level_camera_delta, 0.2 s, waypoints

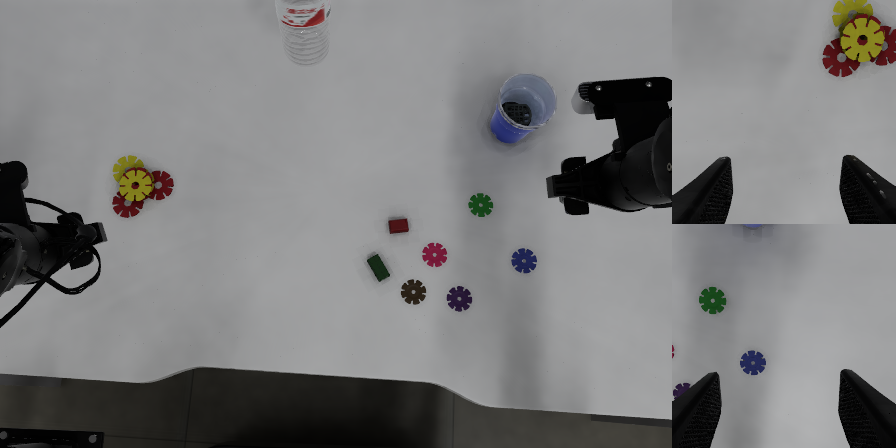R 274 692 214, 0 98 19, 100 -1 8, 60. L -307 731 156, -9 97 24, 95 1 30, 57. Camera 874, 0 97 24, 100 0 0

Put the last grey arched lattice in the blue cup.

R499502495500500501499 L500500500500500500501
